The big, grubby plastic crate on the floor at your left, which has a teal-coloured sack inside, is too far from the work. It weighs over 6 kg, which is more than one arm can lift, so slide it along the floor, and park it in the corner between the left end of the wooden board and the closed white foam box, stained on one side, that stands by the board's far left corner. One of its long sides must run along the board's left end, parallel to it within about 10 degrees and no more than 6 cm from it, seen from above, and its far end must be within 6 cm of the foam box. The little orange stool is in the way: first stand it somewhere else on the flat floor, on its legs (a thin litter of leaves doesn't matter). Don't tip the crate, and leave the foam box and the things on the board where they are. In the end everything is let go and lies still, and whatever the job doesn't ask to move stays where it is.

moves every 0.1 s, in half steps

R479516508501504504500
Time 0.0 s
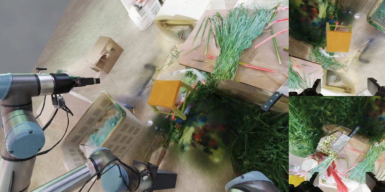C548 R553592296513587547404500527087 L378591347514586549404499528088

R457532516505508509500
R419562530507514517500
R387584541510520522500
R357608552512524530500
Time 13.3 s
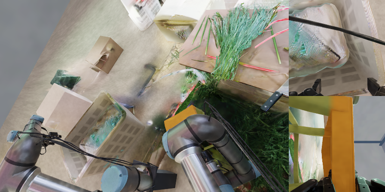C548 R432727309460499592500400499035 L178671319494599510414500448088

R503530472500504500490 L337596449503462503500
R503530474500504500490 L354586453502466501500
R503530474500506500490 L368578457502470501500
R503530474 L391566464502474501500
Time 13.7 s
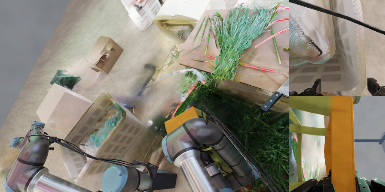C548 R432729306462499592500400499036 L160681313491599510423500437088

R504530476 L409556469502478501500
R503524481 L438540478502484499500
R503518487 L460526484500490500500
R500512492 L476516490
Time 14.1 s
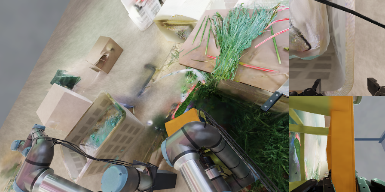C548 R432732304463499593501400499036 L151686311490599510427500431088

R500508494 L488508495
R499506496 L493506496
R499506498 L495504497
R499506498 L497502497
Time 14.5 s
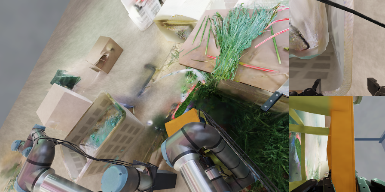C548 R432732304463499593500400499036 L150687310490599510428500431088

R500506500
R500504500
hold
hold
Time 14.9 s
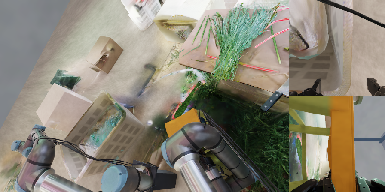C548 R432733303463499593500400499036 L150687310490599510428500430088

hold
hold
hold
R500498500500502500540
R500498500500502500540
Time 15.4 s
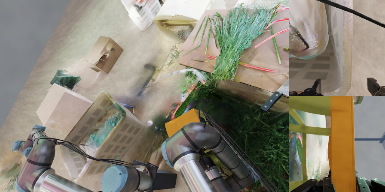C548 R432733303463500593500400500035 L150687310490599510428500430088

R500498500500502500540
R501498502500500500540
R501496502500500500540
R501496502500500500534
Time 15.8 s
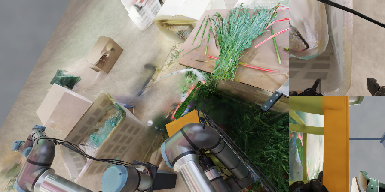C548 R432733304463500593500400500072 L150687310490599510428500430088

R500498500500500500519
R500500500500500500512
R500500500500500500511
hold
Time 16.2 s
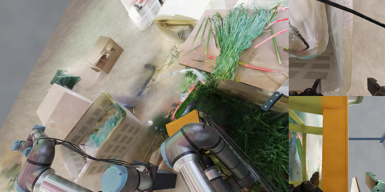C548 R432733304463500593500400500087 L150687310490599510428500430088

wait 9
R508498477
R518496454
R527492431
R535488414498500499500
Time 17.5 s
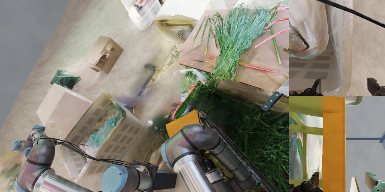C548 R434732299463500593500400500087 L150687310490599510428500431088

R533468416488500495500
R529450426481500493500
R518408454463498485500
R505368480447498479500
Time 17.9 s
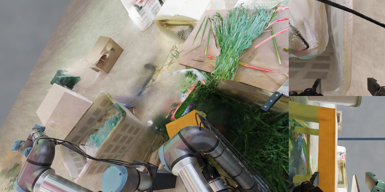C548 R437726291463508593497400507087 L150687310490599510428500431088

R481348528434492472500
R462340566429488468500
R449346593428484466500
R457380578443486472500
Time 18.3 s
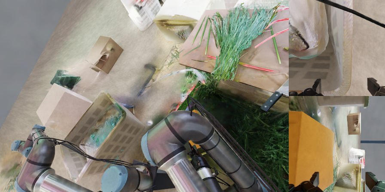C548 R433708299463538585484407534087 L150687310490599510428500431088

R456392581447484473500
R467414563457488481500
R458414574457486479500
R465426561464488483500
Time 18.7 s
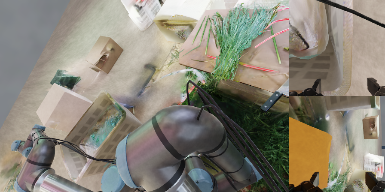C548 R428697308463557573472418550087 L150687310490599510428500431088

R454418575461486479500
R461426562467488484500
R425434566469488479500
R392442567470488475500
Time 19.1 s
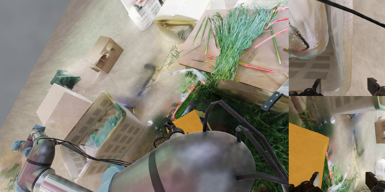C548 R422689316464570562464429560087 L150687310490599510428500431088

R348460564476488471500
R315472561479488468500
R294482556483488467500
R282488553485486467500
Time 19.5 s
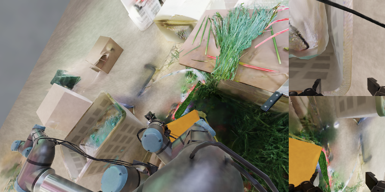C548 R402686324471580553452440564087 L150687310490599510428500431088

R277496550487486466500
R275498551487486466500
R274500551487486466500
R274500551487486466500
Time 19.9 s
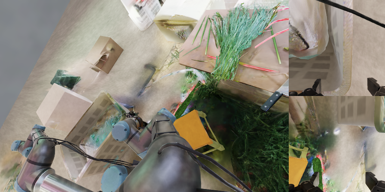C548 R375685331479586547441451564087 L150687310490599510428500431088

R273502550489488466500
R275502549489488466500
R289512554490490470500
R304520556491490475500
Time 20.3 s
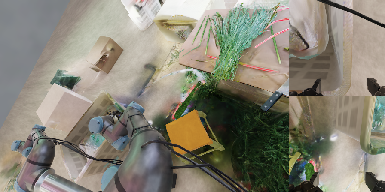C548 R348686338489590541432463563087 L150687310490599510428500431088

R331532558493494483500
R353542561495496489500
R380544555498498494500
R402544550
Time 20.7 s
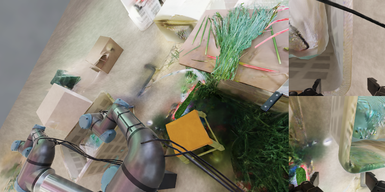C548 R329690346493592539429468562087 L150687310490599510428500431088

R433534535
R458524522
R476516511
R488510503
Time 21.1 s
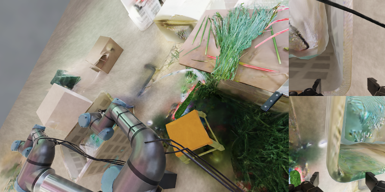C548 R323693349493592539429468562087 L150687310490599510428500431088

R494506500
R498504499
hold
hold
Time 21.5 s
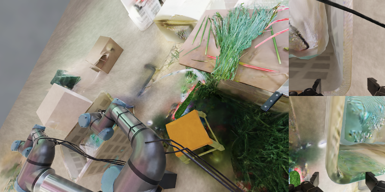C548 R323693349494592539429468562087 L150687310490599510428500431088

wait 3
R496524493 L497522503
R491546488500504500500 L491544506500502500500
R490568486 L488568509500504500500
R490582486 L485584512
R496584493 L488586516500506500500
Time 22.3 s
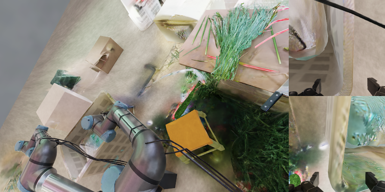C548 R321700348494592540429468563087 L149694311491599510427500431088

R501582498500504500500 L492584517
R505574503 L498578517
R508566506 L505572517
R508546506 L509564516
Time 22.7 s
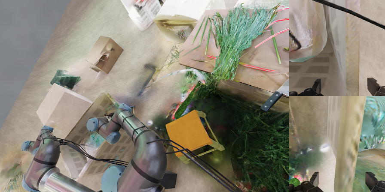C548 R322709348495592540430468564087 L149703313491599510426500432088

R506530507 L512558513
R505518505 L509542510
R503510503 L508526506
R503506503 L505516505
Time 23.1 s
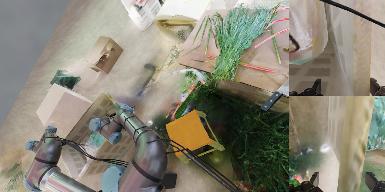C548 R322711348495592540430468564087 L150709314491599510426500433088

R503504503 L503508503
R503504503 L501504502
R502504501 L501502502
R502504501
R502504501
R502504501
R502504501
R502504501
R502504501
R502504501
R507502504 L502500501
R510498508 L505500505
R513496511 L506502507
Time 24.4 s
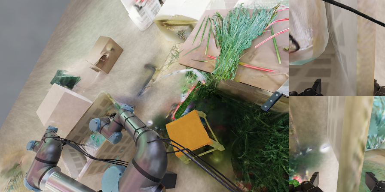C548 R322711348494592540430468564087 L150710314491599510426500433088

R518496512 L508500508
R518494514 L506498509
R500500500 L500500500
L500500500
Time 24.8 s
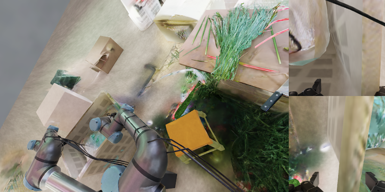C548 R323711349495592540430468564087 L151711315491599510426500433088

hold
hold
R510500508 L498498501
R521498515 L497498505
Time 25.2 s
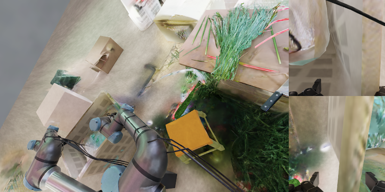C548 R323711349495592540430468564087 L151711315491599510426500433088

R521498517 L499496504
R523498516 L500496506
R500500500 L500500500
R500500500 L500500500
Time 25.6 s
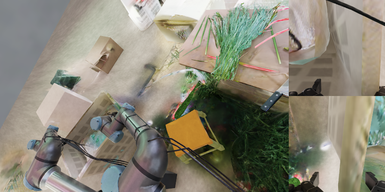C548 R324711350495592540430468564087 L151710316491599510426500433088

R497498497
R489502491
R489502491
R490502492
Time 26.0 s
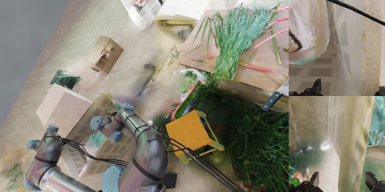C548 R324711350495592540431468564087 L151710316491599510426500433088

R495502495
R502500499 L498502501
L501500502
R505500503
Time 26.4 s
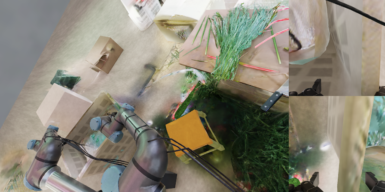C548 R324711350495591540431468564087 L151710315491599510426500433088

R500500500 L500500500
hold
hold
R492504494
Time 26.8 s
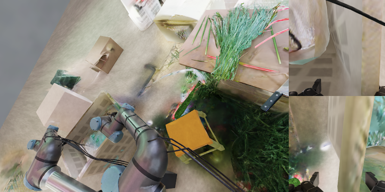C548 R324711350495592540430468564087 L151710315491599510426500433088

R492504494
R492504494
R494504493
R496504493
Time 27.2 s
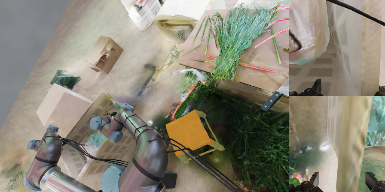C548 R323711350495591540431468564087 L151710315491599510426500433088

R496504493
R496504493
R498502492 L501500502
R500500492 L501500504
R500500494 L503500503
R503500495 L504500505
R503498497 L505498505
R506498500 L507496504
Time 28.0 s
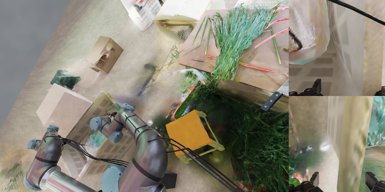C548 R324711350495592540431468564087 L151710316491599510426500433088

R509496504 L510494506
R510494506 L512492507
R513494509 L515492510
R514492513 L518492512
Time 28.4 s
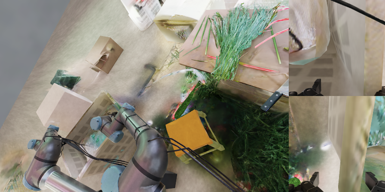C548 R325711350495592540430468564087 L152710316491599510426500432088

R516492514 L519492516502498499500
R516490514 L521490517
R517490516 L522490519
R519492518500498500500 L524490518
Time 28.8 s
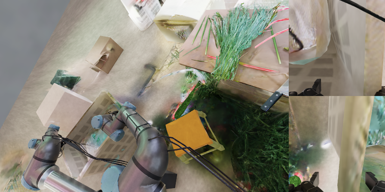C548 R327711352495592539430469564087 L154710317491599510427500432088

R500500500500500500500 L500500500
R500500500
R497498497 L488500495
R489498491 L488500495
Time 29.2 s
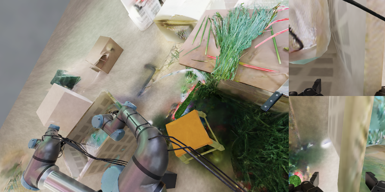C548 R327711352495592539430469564087 L154710317491599510427500432088

R489498491 L488500493
R489498491 L492502494
R492498492 L496500495
R494498493
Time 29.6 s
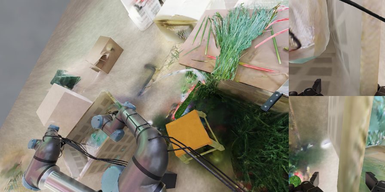C548 R327711352495592540431468565087 L153710317491599510427500432088

R495498495
R496498495
R497498497
R498498499
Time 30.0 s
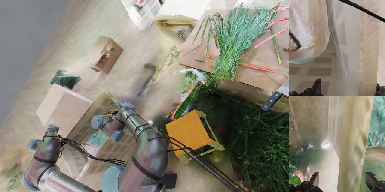C548 R326711351495592540430469565087 L153710316491599510427500432088

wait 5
R501498502 L499502502
R503496503 L497502505
R505496505500498500500 L500502506
R506496507 L502502508
R508494508 L506500507
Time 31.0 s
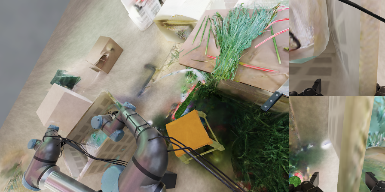C548 R326711351495592539430469564087 L153710317491599511427500432088

R508492508 L508500506
R511492509 L510498508
R511492511 L510494508
R514492513 L513492509
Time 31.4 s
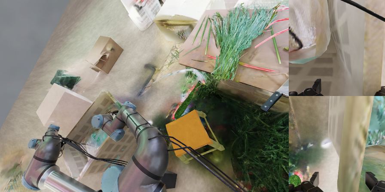C548 R327711352495592539430469564087 L154710317491599510427501432088

R514492515 L513494509
R517490516 L516492512
R520490519 L519492516
R522492521 L521492517
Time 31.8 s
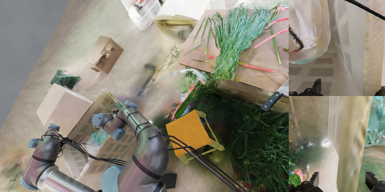C548 R329711353495592539429469564087 L155710318491599510427500432088

R523492523 L521492517
R523492523 L521494517
R525494522500498500500 L521494517
R525494522 L521496517500500500500
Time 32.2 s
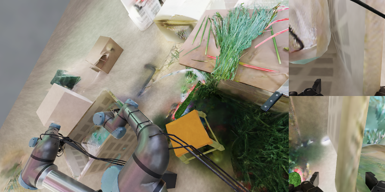C548 R331710355494592539429469563087 L158709319491599510427500432088

R525494522 L523496516
R525496522 L523496516
R525496522 L524496518
R525496522 L522494519500498500500
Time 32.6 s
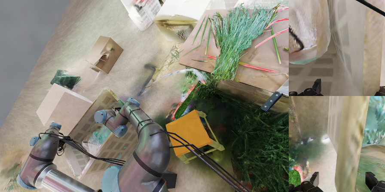C548 R333710357494592539429469563087 L160709320491599510427500431088

R525496524 L522496519
R525496524 L521496517
R525496524 L521496517
R525496524 L521494517
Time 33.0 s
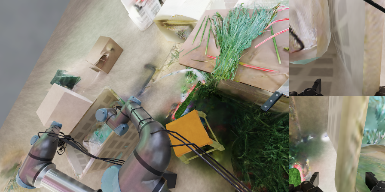C548 R335710359494592539429469563087 L162709322491599510428500431088

R525496524 L521494517
R500500500 L500500500
R500500500500500500500
R489500491 L496498499
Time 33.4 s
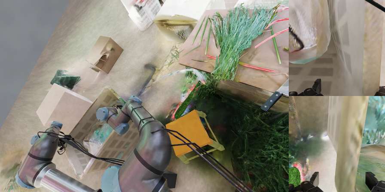C548 R336710360494592539429469563087 L163709322491599510428500431088

R489500491 L496498499
R489502491 L496498499
R494502491
R496502495
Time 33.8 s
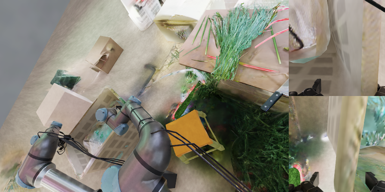C548 R335710359493592539428469562087 L162709322491599510428500431088

R499502496
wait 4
R503500503 L502500499
R505500505502502499500 L502498501
R506498509 L505496503
R509498510 L507496504
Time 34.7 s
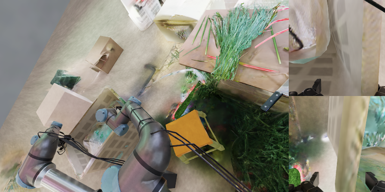C548 R335710359494592539429469563087 L163709322491599510428500431088

R512496513 L508492506
R514496515 L508490508
R514496515 L511492509
R515494517 L513492511
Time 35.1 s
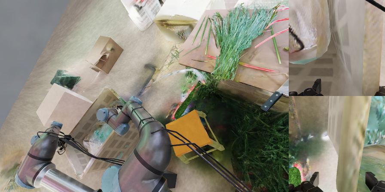C548 R336711360494592539429469563087 L164709322491599510428500431088

R517492518 L516492514
R518492520 L519492516
R520492521 L521492517
R523492523500498500500 L522492519
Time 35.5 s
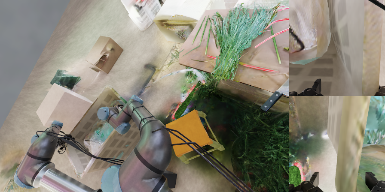C548 R338710361494592539429469563087 L165709323491599510428500431088

R523492525 L524492520
R526492526 L524494520501498502500
R526492526 L524494520
R526492526 L524494520
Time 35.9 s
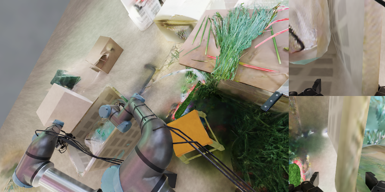C548 R340710363493592539428469562087 L168708325490599509428500430088

R526492526 L524494520
R526492526 L524492520
R526494528 L525492522
R526494528 L527492522
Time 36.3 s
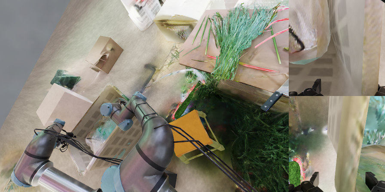C548 R343710366493592538428469562087 L171708326490599509429499430088

R526494528 L527492522
R526494528 L526494520
R526492528502498499500 L524494520
R528492528 L524494520502498499500
